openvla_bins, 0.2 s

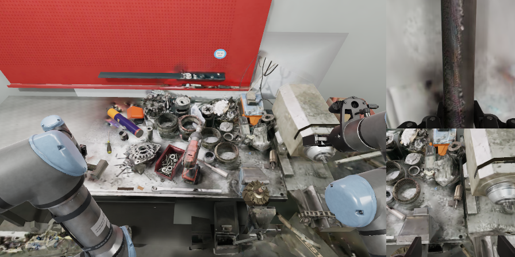R 404 50 660, 2 20 98, 100 3 -3, 87. L -559 186 1034, -1 68 74, 22 -72 66, 37. Camera 959, 1 -67 -74

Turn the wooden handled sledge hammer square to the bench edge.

128 128 128 128 128 128 254 126 125 130 128 115 114 0
